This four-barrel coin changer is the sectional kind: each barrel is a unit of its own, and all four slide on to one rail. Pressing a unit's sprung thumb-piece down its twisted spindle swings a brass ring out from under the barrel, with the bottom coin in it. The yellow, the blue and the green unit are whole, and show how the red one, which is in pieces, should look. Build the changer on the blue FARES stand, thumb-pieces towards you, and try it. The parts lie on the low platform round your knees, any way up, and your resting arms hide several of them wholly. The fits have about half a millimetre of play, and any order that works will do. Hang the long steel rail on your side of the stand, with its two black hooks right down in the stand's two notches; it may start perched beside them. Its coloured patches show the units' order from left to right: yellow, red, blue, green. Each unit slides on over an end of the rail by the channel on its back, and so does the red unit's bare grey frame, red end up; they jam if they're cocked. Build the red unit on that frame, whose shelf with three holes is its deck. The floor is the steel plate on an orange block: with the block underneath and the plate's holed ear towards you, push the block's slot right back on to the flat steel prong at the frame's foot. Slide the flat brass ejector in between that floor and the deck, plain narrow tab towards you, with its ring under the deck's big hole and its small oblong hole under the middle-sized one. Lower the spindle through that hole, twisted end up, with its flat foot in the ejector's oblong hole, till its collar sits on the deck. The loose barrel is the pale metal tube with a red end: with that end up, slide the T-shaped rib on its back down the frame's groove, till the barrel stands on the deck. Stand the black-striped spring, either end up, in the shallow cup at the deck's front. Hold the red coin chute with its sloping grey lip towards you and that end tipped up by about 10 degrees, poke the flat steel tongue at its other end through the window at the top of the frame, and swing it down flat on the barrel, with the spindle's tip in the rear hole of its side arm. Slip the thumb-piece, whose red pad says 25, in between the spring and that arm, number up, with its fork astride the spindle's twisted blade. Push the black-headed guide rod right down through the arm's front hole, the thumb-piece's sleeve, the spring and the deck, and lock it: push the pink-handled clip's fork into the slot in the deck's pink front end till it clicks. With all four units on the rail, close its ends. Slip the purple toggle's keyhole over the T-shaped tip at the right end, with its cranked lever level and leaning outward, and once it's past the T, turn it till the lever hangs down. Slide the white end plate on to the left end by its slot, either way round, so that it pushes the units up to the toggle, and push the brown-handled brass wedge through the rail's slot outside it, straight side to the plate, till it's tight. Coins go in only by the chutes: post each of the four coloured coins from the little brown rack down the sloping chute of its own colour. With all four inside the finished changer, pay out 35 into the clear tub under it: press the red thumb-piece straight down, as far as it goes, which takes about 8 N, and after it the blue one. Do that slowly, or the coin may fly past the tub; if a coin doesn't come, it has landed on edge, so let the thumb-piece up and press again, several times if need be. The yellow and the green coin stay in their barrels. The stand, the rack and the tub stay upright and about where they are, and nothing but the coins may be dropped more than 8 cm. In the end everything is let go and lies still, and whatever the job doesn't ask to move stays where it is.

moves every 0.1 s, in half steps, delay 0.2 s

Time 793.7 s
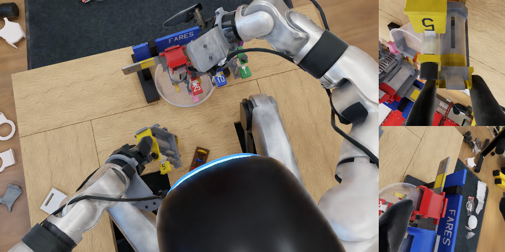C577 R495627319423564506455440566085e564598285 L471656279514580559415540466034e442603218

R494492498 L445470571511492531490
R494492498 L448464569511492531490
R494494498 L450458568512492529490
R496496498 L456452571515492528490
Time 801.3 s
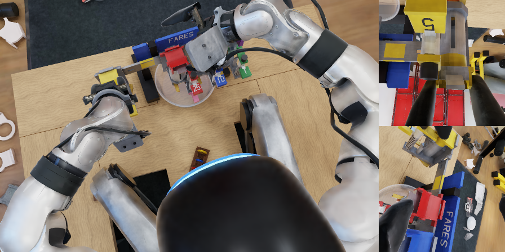C577 R494626319423563506455439565085e563598285 L459641306475571566406499466034e447602238

L510500502
L510500502
L508500501
L508500501
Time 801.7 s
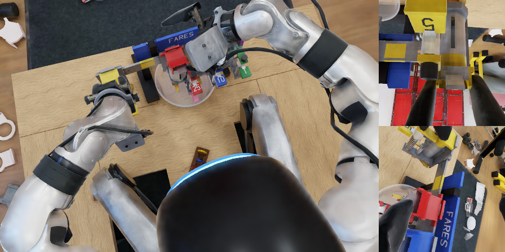C577 R494626319423563506455439565085e563598285 L459641306475571565406499465034e447602239

L508500501
L508500501
L508502501
L508500501
L506502500
L506504500
L506504502
L503502503
L503498503
L504496502
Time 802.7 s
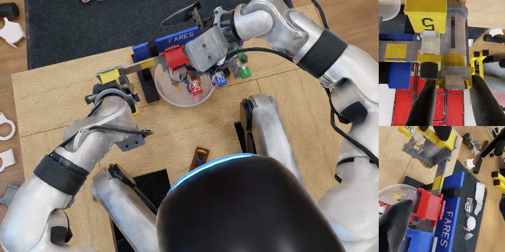C577 R494626319423563506455439565085e563598285 L459641307475571566406499466034e447602239

L504496500
L505496498
L505498498
L506500496
L505502498
